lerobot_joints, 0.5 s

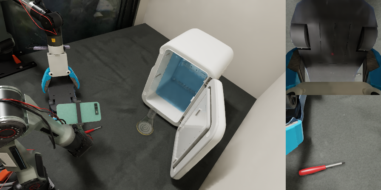R joints -21 80 -16 74 63 -6, 162 -130 45, 10 76 -64, 99 -13 0, 105. L joints 16 95 -82 -8 69 2, 186 18 66, 2 -26 -96, 99 -13 5, 129. Camera 14 -653 786, 52 50 -69, 83 -50 27
{"right_j1.pos": -20.7, "right_j2.pos": 80.2, "right_j3.pos": -15.5, "right_j4.pos": 73.9, "right_j5.pos": 63.2, "right_j6.pos": -6.4, "right_grip.pos": 67, "left_j1.pos": 16.3, "left_j2.pos": 94.6, "left_j3.pos": -82.3, "left_j4.pos": -8.5, "left_j5.pos": 69.1, "left_j6.pos": 1.8, "left_grip.pos": 82}

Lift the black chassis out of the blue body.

{"right_j1.pos": -20.7, "right_j2.pos": 80.2, "right_j3.pos": -15.5, "right_j4.pos": 73.9, "right_j5.pos": 63.2, "right_j6.pos": -6.3, "right_grip.pos": 50, "left_j1.pos": 16.5, "left_j2.pos": 90.4, "left_j3.pos": -81.6, "left_j4.pos": -8.7, "left_j5.pos": 68.8, "left_j6.pos": 2.6, "left_grip.pos": 57}
